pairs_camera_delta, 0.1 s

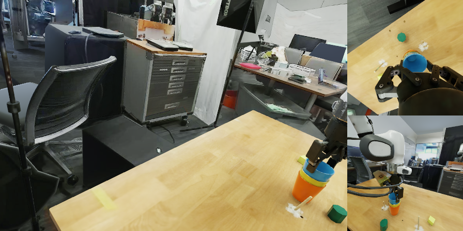R 438 162 624, -17 89 43, -94 -2 -34, 77. Camera 460, 18 -88 -44

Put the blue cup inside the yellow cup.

position x=-2 y=+7 z=+4 rotation rx=+0.1 ry=-0.2 rz=+0.3 grip=-40
